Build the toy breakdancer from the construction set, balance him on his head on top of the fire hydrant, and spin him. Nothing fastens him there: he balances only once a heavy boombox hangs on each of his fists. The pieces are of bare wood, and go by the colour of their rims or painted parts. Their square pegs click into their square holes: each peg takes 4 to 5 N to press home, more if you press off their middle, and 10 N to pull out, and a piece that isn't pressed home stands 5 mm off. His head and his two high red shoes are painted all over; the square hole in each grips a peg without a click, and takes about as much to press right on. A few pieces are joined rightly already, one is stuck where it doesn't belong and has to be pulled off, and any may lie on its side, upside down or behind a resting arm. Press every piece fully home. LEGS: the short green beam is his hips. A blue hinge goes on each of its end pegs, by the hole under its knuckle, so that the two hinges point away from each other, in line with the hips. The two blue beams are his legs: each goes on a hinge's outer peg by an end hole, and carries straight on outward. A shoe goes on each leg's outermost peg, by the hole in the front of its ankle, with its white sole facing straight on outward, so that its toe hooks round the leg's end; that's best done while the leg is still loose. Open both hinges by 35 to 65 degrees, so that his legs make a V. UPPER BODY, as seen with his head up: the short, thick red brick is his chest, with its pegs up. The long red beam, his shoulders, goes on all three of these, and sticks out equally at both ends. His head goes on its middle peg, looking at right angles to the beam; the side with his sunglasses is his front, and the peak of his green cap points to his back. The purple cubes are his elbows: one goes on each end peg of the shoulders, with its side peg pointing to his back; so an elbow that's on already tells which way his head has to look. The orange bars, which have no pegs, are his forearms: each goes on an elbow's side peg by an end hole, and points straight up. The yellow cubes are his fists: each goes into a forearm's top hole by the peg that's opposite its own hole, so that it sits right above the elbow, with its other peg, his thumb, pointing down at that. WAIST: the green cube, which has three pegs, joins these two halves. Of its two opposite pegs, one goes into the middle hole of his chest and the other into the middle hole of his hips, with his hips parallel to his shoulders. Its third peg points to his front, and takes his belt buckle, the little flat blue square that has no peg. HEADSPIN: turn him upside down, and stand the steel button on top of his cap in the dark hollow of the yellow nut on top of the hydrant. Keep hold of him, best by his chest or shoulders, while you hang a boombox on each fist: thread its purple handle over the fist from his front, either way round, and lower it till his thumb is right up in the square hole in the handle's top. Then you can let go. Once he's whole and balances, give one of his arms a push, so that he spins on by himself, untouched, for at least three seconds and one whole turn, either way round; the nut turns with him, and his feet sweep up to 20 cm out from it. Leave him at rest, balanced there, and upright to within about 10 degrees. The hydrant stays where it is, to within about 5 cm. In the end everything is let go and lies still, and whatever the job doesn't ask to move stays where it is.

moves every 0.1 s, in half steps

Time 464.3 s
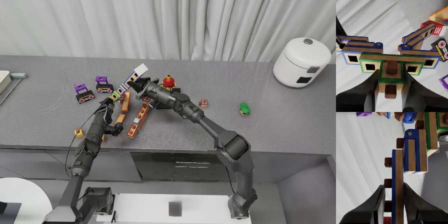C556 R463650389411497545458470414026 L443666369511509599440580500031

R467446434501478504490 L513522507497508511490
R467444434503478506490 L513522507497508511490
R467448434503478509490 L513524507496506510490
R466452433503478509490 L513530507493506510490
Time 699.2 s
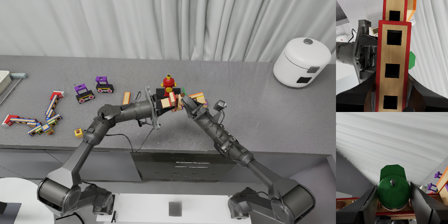C556 R517641362432469566495592538046 L505643355594510532475460588031

R504498487
R504496487
R504498487
R504498490
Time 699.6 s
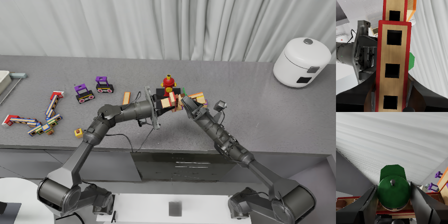C556 R517641361432469566495592538046 L505643355594510532475460588031

R504498490
R504498490
R503498489
R503498489
R504498490
R503500492
R503498492
R503498492
R504500490
R503498492
R503498492
R503498492
R502498490
R502500490
R503498492
R504498490
R503498492
R503498492
R503500492
R503500492
R502498490
R503500489
R502502487500498500490
R503504486
R503502486
R503502489
R504500490
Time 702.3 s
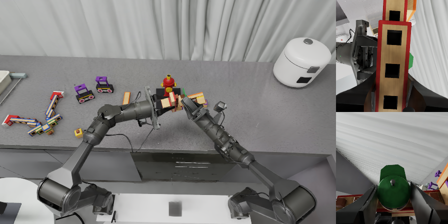C556 R517642360431469566495593538046 L505643355594510532475460588031

R504500490
R503500492
R503500492
R504500490
R504500490
R503500492
R503498492
R503498489
R503498489
R503498492
R503498492
R503498492
R503500492
R503498492
R503498492
R503498492
R503498492
R503498492
R504500493
R503502494
hold
